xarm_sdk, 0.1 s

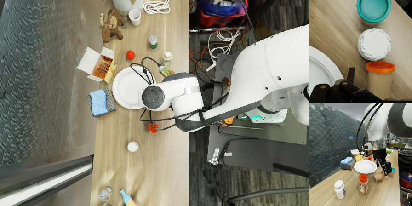R 452 77 75, -15 -21 -96, -82 57 0, 80. Camera 473 254 932, 4 -17 -99, -98 -18 -1
arm.set_servo_cartesian([452.4, 77.2, 74.6, 179.9, -15.3, -125.1])
arm.set_gripper_position(827)

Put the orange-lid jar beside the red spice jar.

arm.set_servo_cartesian([450.0, 77.1, 50.1, 179.9, -14.8, -125.6])
arm.set_gripper_position(824)
